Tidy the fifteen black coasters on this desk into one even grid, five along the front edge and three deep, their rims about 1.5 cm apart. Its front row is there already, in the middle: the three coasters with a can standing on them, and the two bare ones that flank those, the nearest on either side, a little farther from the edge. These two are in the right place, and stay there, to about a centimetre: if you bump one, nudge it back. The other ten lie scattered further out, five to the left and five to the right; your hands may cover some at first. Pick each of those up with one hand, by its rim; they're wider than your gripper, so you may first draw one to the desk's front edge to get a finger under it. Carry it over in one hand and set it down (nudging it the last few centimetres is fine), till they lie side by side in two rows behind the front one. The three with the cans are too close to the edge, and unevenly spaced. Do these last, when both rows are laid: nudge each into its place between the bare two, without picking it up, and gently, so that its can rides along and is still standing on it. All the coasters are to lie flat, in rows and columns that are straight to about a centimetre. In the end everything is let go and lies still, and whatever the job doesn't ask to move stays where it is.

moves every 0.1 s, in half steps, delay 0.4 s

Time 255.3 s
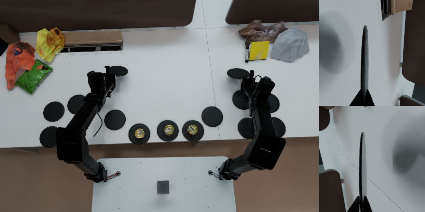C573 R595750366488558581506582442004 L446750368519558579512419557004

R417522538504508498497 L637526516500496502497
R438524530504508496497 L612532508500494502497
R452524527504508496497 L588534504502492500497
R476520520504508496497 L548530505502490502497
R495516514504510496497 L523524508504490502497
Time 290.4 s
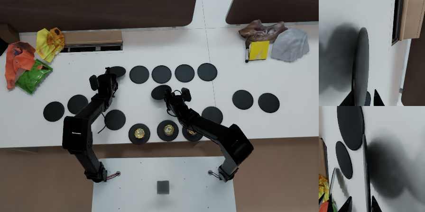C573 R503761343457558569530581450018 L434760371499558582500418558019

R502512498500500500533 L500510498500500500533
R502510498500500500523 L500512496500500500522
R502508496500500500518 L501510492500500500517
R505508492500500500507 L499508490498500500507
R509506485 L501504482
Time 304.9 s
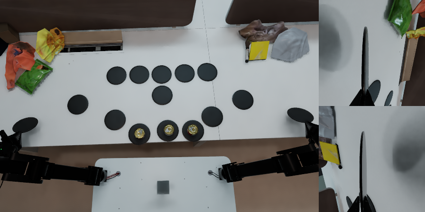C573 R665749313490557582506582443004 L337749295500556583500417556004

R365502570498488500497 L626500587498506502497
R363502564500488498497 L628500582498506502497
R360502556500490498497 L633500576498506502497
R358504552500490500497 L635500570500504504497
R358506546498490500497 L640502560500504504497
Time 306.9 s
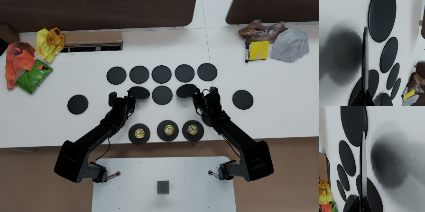C573 R536758343455558568530581450004 L467759339530559575520419555004

R504504506502504498512 L492502505502494504512
R504504506 L492500505502494504500
R504504504 L492500505502494504500
R504504502 L491500507504494504500
L494498506
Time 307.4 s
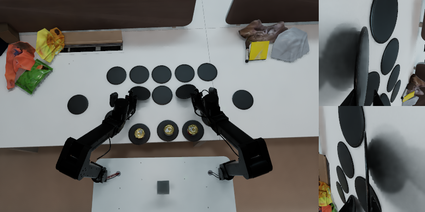C573 R536759343456557569529582451018 L467760339530558576520419555019

R500504500500500498522 L498500504502498500521
R500506500500500500522 L500504502502498500521
R500508500500500500533 L500508500500500500533
R500510500500500500522 L498510500500500500523
R502510500500500500533 L498512498500500500533
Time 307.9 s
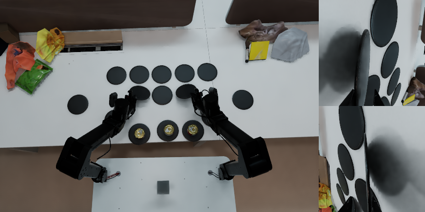C573 R536760344458557570529582451028 L466760340527558577520418554028

R502510498500500500523 L498512498500500500523
R504510494500500500518 L496510494500500500517
R507508492500500500507 L495510490500500500507
R511504487 L493506483
R511500481 L491500479
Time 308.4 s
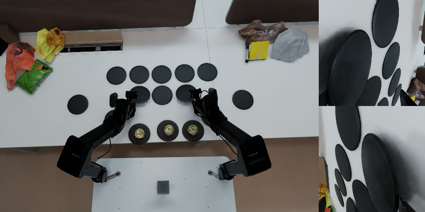C573 R536762343458558570530582451080 L466762340527558577520418554081

R514490477 L490492475
R514486475 L490490473
R512478475 L492480473
R512474475 L490478471
R505482484 L493486481
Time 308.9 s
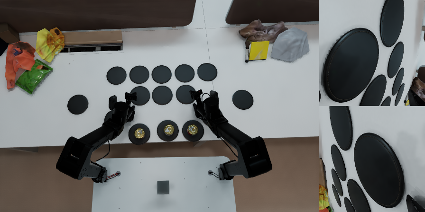C573 R538763340458558570529582450087 L464763336527558577520418554087

R503498490 L495502490
R500506494 L496508494
R498502496 L498506496
L498504496
L498504496
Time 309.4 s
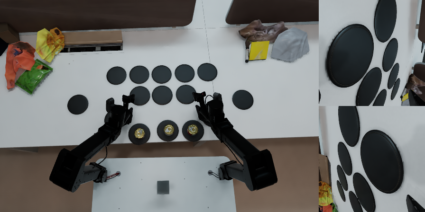C573 R541758336458557571529582451087 L463758332528557578520418553087

L498504498
hold
hold
hold
R510494505496508504500 L488494505496490496500
R519486511491518507500 L477488510493482491500
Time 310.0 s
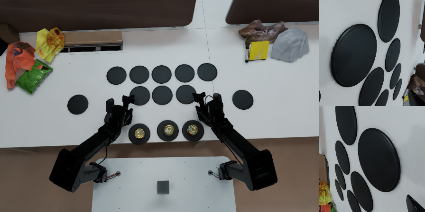C573 R540759336457557570529582451087 L463759332527557577520418554087

R544478527481542519494 L448476524485460479494
R565474537472564526494 L423472533478442470494
R587484542466578532491 L403480535473428464491
R593492541463582535494 L395492532469424460494
R598506537461584537491 L392504530469422458491
R598512533459586537493 L392512524467422457494
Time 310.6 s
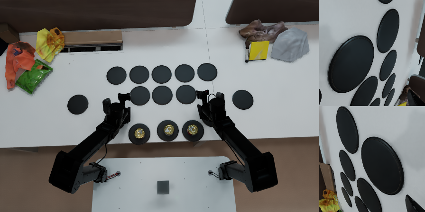C573 R547755340467561572511578439082 L455755336517561577498422562082

R598520529459586537494 L392518520467422459494
R598522527461586537500 L393520516467424457500
R599526521461586537500 L395524510469424458500
R597528517461586537500 L397526507469424456500
R595534511459586535500 L402530503469424456500
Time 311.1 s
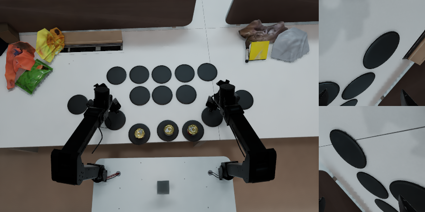C573 R568754350494576565448553433069 L429754344493577564438447558070

R594536509459584537500 L402532501469422456500
R592538503463576533500 L404536495471430460500
R588540500466570532500 L406538491473436462500
R572540497474550522500 L421536488480456470500
R558538496483534515500 L435534489487470479500
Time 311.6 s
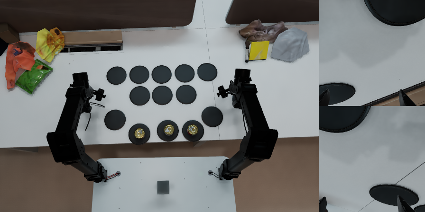C573 R592759357505592539406518472068 L403759348487592537403481515069

R538526495489518509500 L460524493493486487500
R522518498494508506500 L478516496497496492500
R508508497 L496506498
R502504496 L502504498
R498502494 L504502498
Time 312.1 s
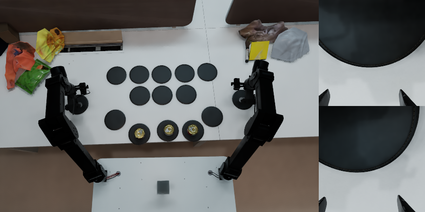C573 R609767359503597522400501507068 L383767347493598521402497481069

R498504494 L504502498
R498504494 L504500498
R498502496 L504500498
hold
hold
hold
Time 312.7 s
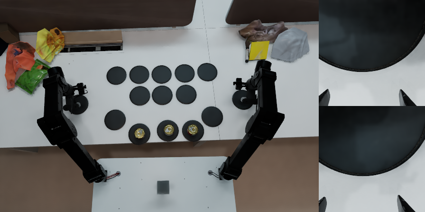C573 R610768358502598521400500508068 L382768347495598520402499481069

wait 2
R500514500 L500514502
R500530500 L500528502
R500534502 L500534502
R500528502 L500528502
R502518502 L500518502
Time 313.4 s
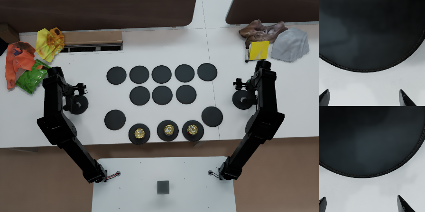C573 R610769358501598521400500508068 L382768347496598520402500482069

R502514502 L500516502
R497510492502496498500 L505510492502504502500
R493506479502492498500 L507506482502508502500
R485504453500472500500 L519504453500528500500
R479504428496450500500 L529504430496548500500
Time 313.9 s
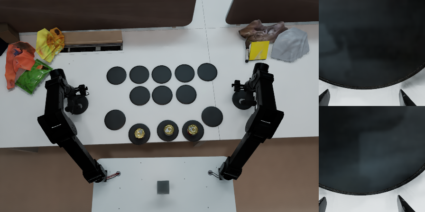C573 R610774358501598520400500508068 L382774347496598520402500482069

R482506412496434498500 L528506412496564502500
R487504409496426496500 L525506410496572502500
R499504406496424496500 L511506405496572502500
R509506404496424496500 L503506402496572504500
R523506405496428496500 L491506401496570504500
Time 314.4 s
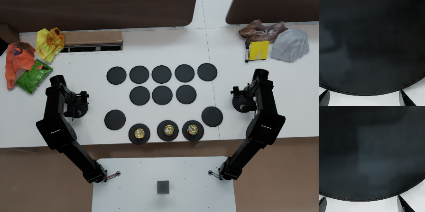C573 R607775348496597523401500483068 L387774337502597522400500507069

R531504408496430496500 L483504403496568504500
R538506413496436494500 L471504408496562504500
R544506419496442494500 L464504413496556504500
R551506432496462496500 L457504427496538504500
R559506440494478496500 L453504434496524504500
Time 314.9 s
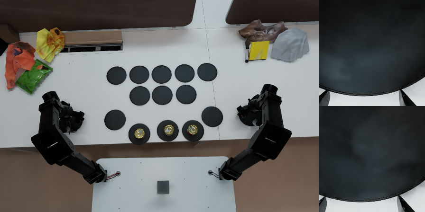C573 R610774328485597518424500435068 L386774316513597519417500556068

R560506444494490496500 L448504440496512504500
R560506450496492496500 L444504444496506502500
R562504452496494496500 L444504444496504504500
R562504452496496496500 L446504446
R547504461496496496500 L459504457
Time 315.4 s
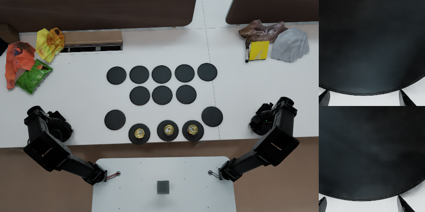C573 R621774314481597514441501419068 L376774301517597516434499575069

R534504470496496496500 L470504468
R517504483496496498500 L485502481
R511502489 L493500487
R505496492 L499494492
R505488492 L498488494
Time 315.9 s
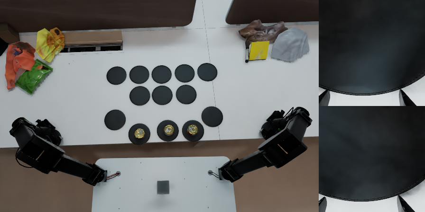C573 R633774307482597514442501418068 L365774291516597516434498575069

R505476488504494494500 L497476488504504506500
R507466482515490489500 L493468481511508511500
R516466467536476479506 L486466467530520522506
R523472458552466472506 L483472457548532534506
R534470450569454461510 L474470444563544547510
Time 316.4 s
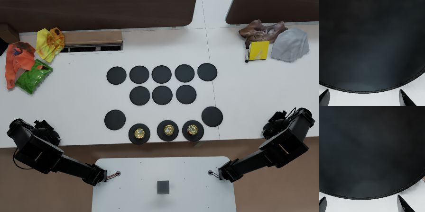C573 R634773305483598514443502418068 L364772290515597516436497576069

R538466449580446454507 L470466444574552556507
R536466448582444450509 L470468444576554558509
R532468452580444450506 L476468448574556558506
R518482469561456460506 L484484467555544546505
R507494482544468471500 L493496481540532535500
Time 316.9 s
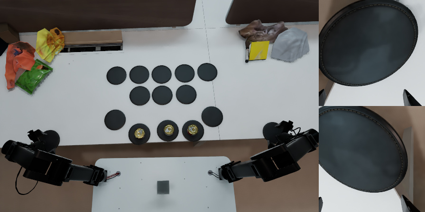C573 R639766293495586550466546418079 L360765277499586551457454578080

R502494496525482482500 L498496498521518520500
R500494502513492489500 L500494502509508509500
R500492506506496494500 L502492504506502504500
R500492506506498496500 L502494506
R498492506506498498500 L502496504
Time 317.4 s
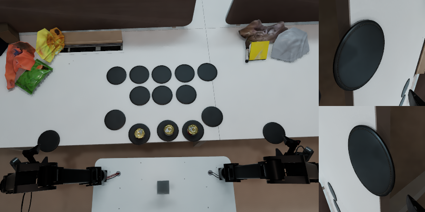C573 R644764285495560580500580440087 L356763268496559580495419559087

R500494504 L502496504
R500496504 L500498502
L500498502
hold
hold
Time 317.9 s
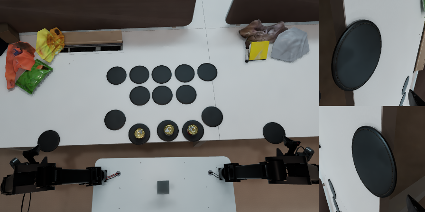C573 R644763285495558581503582442087 L356763269496558582497418558087

hold
R502526496500500500481 L498526496500500500482
R505552490500500500481 L495552492500500500482
R506562496498500498466 L494564498498500500466
R508556505498500496476 L494556506498500502475
